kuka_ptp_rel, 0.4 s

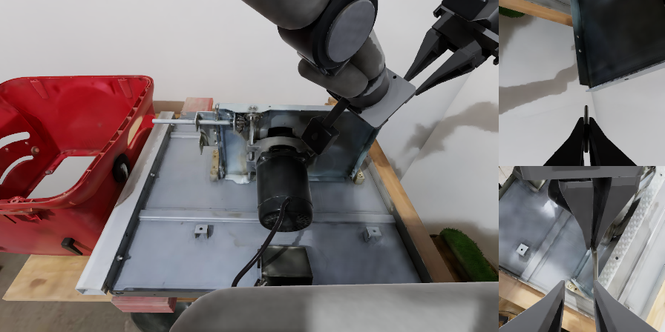R joints -94 74 -78 -93 39 -26 -83, 423 -205 444, -6 54 -84, 85 46 24, 24. L joints -130 22 -104 -110 -60 -6 -7, 416 -150 411, 53 -57 -64, 81 55 18, 4. Torso joints 707. Base. Camera 62 63 629, 70 -1 -71, -2 -100 0

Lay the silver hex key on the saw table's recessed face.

R: PTP_REL {A1 -0.63, A2 0.03, A3 -1.04, A4 -0.01, A5 0.29, A6 0.00, A7 0.25}
R: GRIP(24.0)
L: PTP_REL {A1 0.18, A2 -1.63, A3 -0.56, A4 -0.15, A5 -3.30, A6 2.47, A7 0.58}
L: GRIP(0.0)
